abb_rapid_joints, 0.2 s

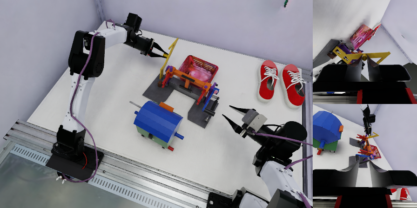R joints -9 62 15 46 -74 -30, 267 -185 177, 42 91 -1, 79 -36 49, 35. L joints -2 137 110 -31 55 -75, 518 126 105, 26 -83 -49, 71 -18 68, 15. Camera -153 -67 800, 50 17 -85, 33 -94 1
T_ROB_R: MoveAbsJ [-8.9,62.1,15.1,46.4,-73.7,-30.3], vmax, fine, tool0;
T_ROB_R: g_MoveTo 35.3;
T_ROB_L: MoveAbsJ [-1.9,137.4,109.5,-31.1,55.0,-74.8], vmax, fine, tool0;
T_ROB_L: g_MoveTo 14.9;

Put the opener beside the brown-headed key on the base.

T_ROB_R: g_MoveTo 35.6;
T_ROB_L: MoveAbsJ [-1.7,136.3,109.6,-30.9,56.6,-75.3], vmax, fine, tool0;
T_ROB_L: g_MoveTo 0.0;
